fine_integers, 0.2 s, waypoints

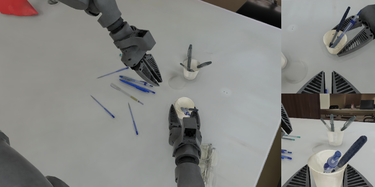R 527 -205 30, 82 48 -31, 50 -87 0, 68. L 537 -83 95, 10 -59 -80, -99 -8 -7, 13. Camera 18 -372 825, 49 34 -81, 57 -82 0
52668,-20482,2981,-22385,-5994,-16317,6753,53697,-8313,9482,19408,-18294,7109,1333

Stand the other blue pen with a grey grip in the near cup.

52672,-20470,2999,-22382,-5993,-16311,6589,54256,-5974,8791,20890,-18833,5497,1312
